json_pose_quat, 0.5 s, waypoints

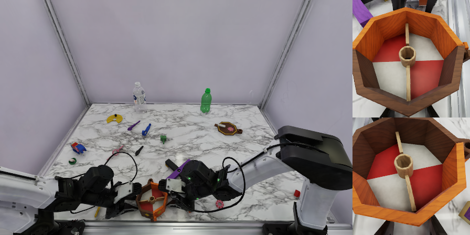R 112 17 19, 3 74 -68, 100 -5 -1, 36. L 97 146 21, 12 -73 -67, -99 -16 0, 37. Camera -174 1 659, 77 -1 -64, 0 -100 1
{"right": {"position": [0.112, 0.017, 0.019], "rotation": [0.281, -0.664, -0.630, -0.287], "gripper": 0.036}, "left": {"position": [0.097, 0.146, 0.021], "rotation": [0.262, 0.696, -0.594, 0.307], "gripper": 0.037}}

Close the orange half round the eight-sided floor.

{"right": {"position": [0.114, 0.001, 0.034], "rotation": [0.279, -0.664, -0.628, -0.295]}, "left": {"position": [0.094, 0.163, 0.038], "rotation": [0.265, 0.693, -0.594, 0.310], "gripper": 0.036}}
